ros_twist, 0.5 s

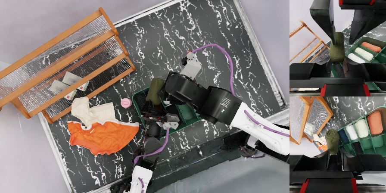R 355 1 236, 46 20 -86, -46 -78 -43, 38. L 354 46 193, 85 -52 -4, -48 -77 -42, 34. Camera 349 85 898, 3 -1 -100, -38 -92 0

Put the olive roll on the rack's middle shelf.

right_twist: {linear: {x: -0.002, y: -0.003, z: -0.026}, angular: {x: -0.08, y: 0.03, z: 0.16}}
right_gripper: {position: 0.037}
left_twist: {linear: {x: 0.025, y: 0.137, z: 0.010}, angular: {x: -0.15, y: 0.05, z: 0.27}}
left_gripper: {position: 0.030}
